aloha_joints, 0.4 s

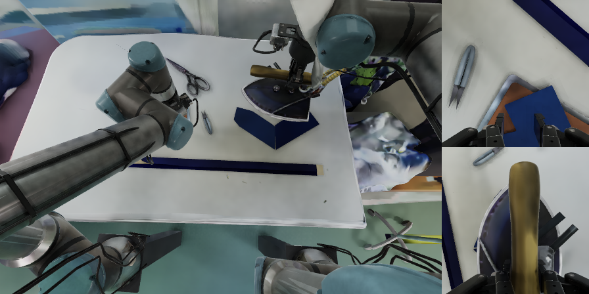R joints 87 -81 95 -104 -90 97, 550 -203 229, 0 -1 -100, 98 -18 0, 34. L joints 59 -77 117 -130 -90 -71, 492 169 67, -1 0 -100, -64 77 0, 41. Camera 158 -28 746, 32 3 -95, 6 -100 -2
[1.029, -1.345, 2.044, -2.270, -1.573, -1.237, 0.47, 1.519, -1.417, 1.665, -1.816, -1.573, 1.700, 0.39]

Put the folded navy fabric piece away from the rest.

[1.198, -1.405, 2.179, -2.345, -1.573, -1.524, 0.46, 1.519, -1.417, 1.665, -1.816, -1.573, 1.700, 0.00]
